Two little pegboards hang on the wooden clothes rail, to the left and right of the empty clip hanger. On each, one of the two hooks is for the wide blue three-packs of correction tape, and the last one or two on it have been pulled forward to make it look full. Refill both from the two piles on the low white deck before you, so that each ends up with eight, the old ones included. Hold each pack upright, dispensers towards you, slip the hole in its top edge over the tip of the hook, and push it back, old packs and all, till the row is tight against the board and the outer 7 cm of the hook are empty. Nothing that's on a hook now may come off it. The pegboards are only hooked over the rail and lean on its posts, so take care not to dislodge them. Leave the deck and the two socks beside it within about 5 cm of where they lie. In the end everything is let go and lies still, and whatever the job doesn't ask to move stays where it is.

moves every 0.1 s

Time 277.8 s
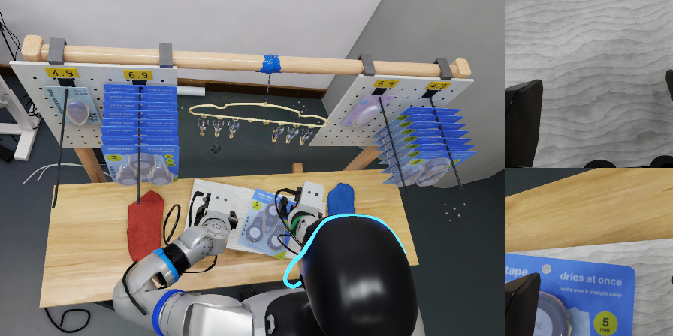C563 R570720330511571570598503481064e596687266 L519725323511577563599499484063e481677267

R481509498490500500500
R485507498492499499500
R482505498493499501500
R479504499493498501500
R482503499494498501500
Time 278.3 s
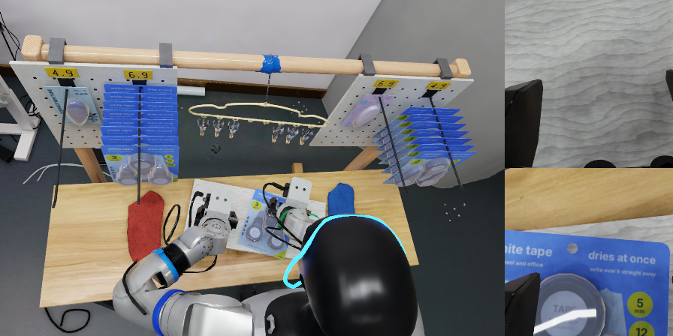C563 R564724330514579559597500478064e589688270 L519725323511577563599499484063e481677267

R484503499495498501500
R487501498497498501500
R487501499497498501500
R486500500497498501500
R484500500497497501500
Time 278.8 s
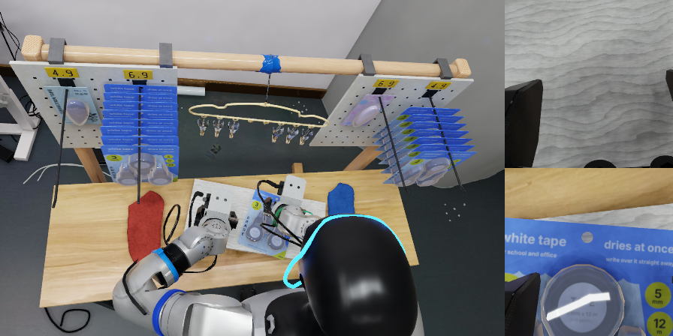C563 R561725329515583554597498477064e586687273 L519725323511577563599499484063e481677267

R486500499498497501500
R489499500499497501500
R490498500
R491497500
R491497500
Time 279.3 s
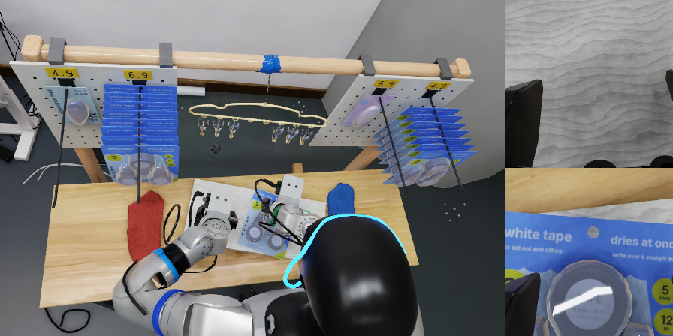C563 R560726329515584552597497477064e585687274 L519725323511577563599499484063e481677267

R491497500501497501500
R492497500
R494498500
R497498501
R499499501
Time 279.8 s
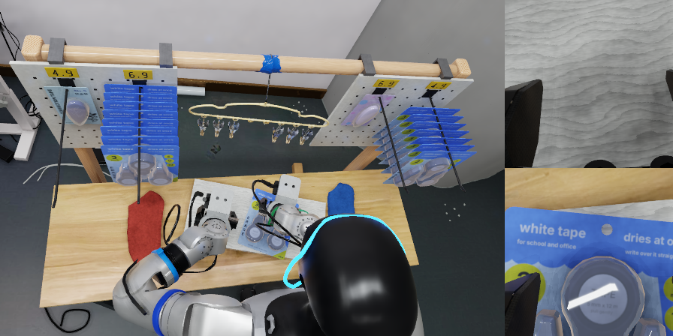C563 R558725329513584552598498479064e584687274 L519725323511577563599499484063e481677267

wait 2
R499506499
R499513498
R500518498
R502520498
R502516498
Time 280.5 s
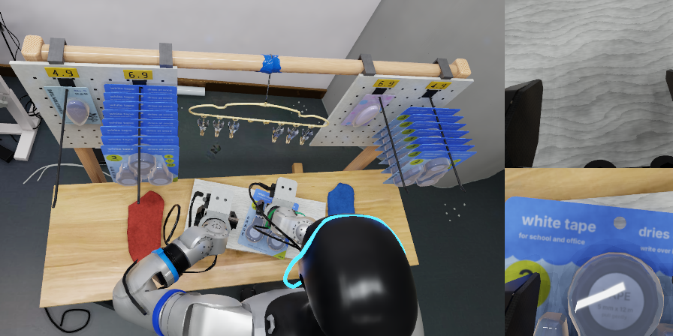C563 R557730329512584553598499480064e584687273 L519725323511577563599499484063e481677267

R502512498
R502508498499500499494
R502505498499500499494
R502503498
R503503499
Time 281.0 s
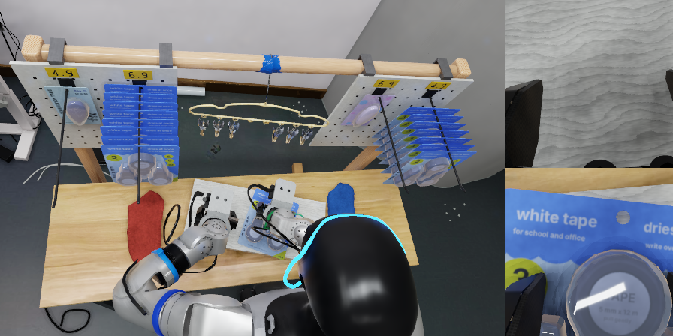C563 R557732329512584553598499480059e584687273 L519725323511577563599499484063e481677267

R503503499
R503502499
R503502498499501499470
R502502498499501500470
R501502499500500500482
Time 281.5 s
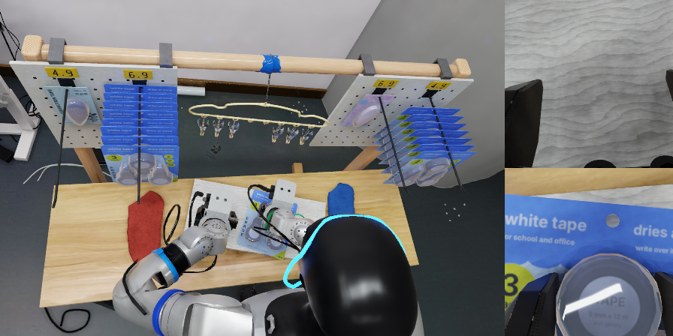C563 R557732329512584552598498480046e584687273 L519725323511577563599499484063e481677267

R501502499500500500483
R501501499500500500483
R501501499
R501502499
R501498499
R501495499501500499490
R501486499506500498490
R500478501511501497490
R499480503510500498490
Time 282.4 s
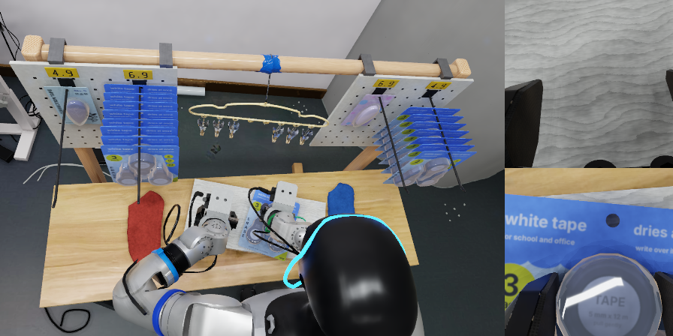C563 R558729328514581557598497480046e584688271 L519725323511577563599499484063e481677267

R498487504506500499490
R499494502
R499497502
R498497502
R499497502
R498497501
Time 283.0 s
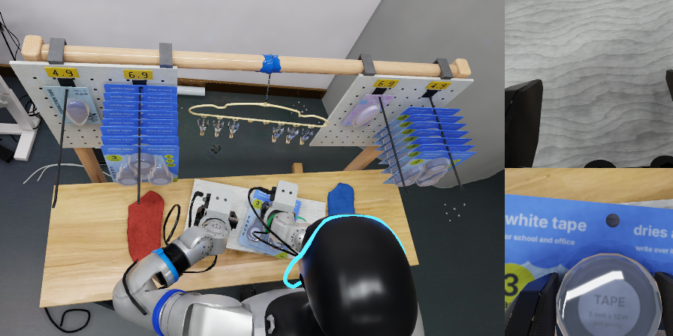C563 R558727328515579560598497480046e585688271 L519725323511577563599499484063e481677267

R499498501
hold
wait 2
R509491498504500500490
R518483496508499500490
R529471494514497500490
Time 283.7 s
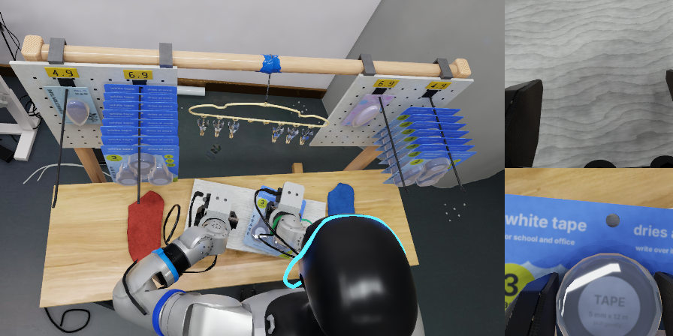C563 R562723328515575565598498480046e589688267 L519725323511577563599499484063e481677267

R537465492519495499490
R541460491522494500490
R542459489523494501490
R538464490522496502490
R536468492520498501490
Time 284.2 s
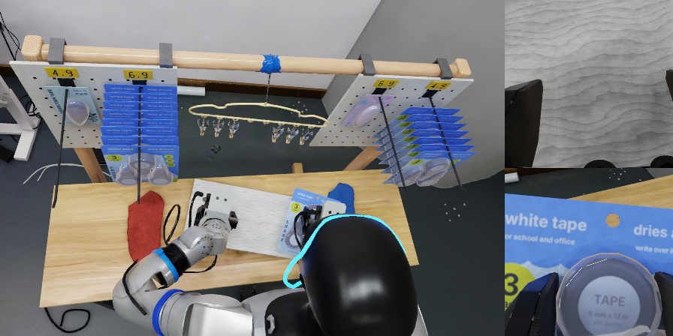C563 R580710322509554584599503487046e609682252 L519725323511577563599499484063e481677267

R530472494518499501490
R533473494518499500490
R535473493519498499490
R532475494517499498490
R534473493519498497490
